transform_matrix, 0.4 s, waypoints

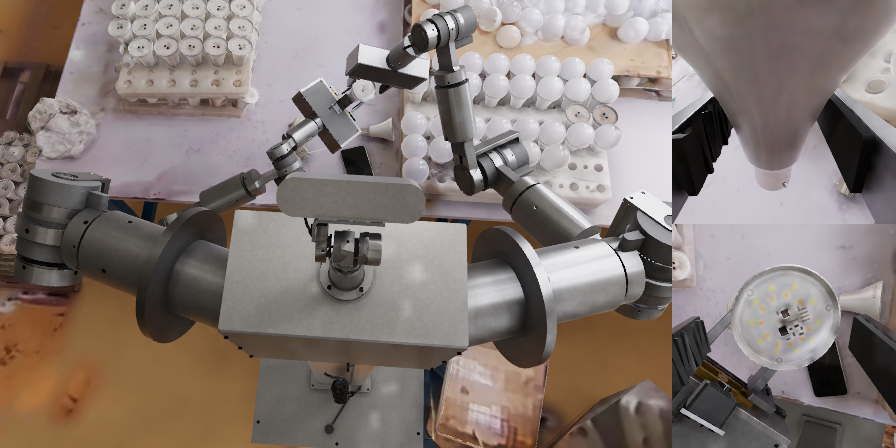R 520 -19 282, 26 33 -91, 5 -94 -33, 77. L 536 2 217, 75 -56 -34, -66 -64 -40, 42. Camera -249 4 1370, 35 2 -94, 6 -100 0
right matrix: 0.965 0.046 0.257 0.520 -0.042 -0.944 0.327 -0.019 0.258 -0.327 -0.909 0.282; gripper: 0.077
left matrix: -0.006 -0.656 0.755 0.536 -0.524 -0.641 -0.561 0.002 0.852 -0.399 -0.340 0.217; gripper: 0.042

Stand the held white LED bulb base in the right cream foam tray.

right matrix: 0.972 0.054 0.229 0.527 -0.036 -0.928 0.372 -0.014 0.233 -0.370 -0.900 0.256; gripper: 0.078
left gripper: 0.000
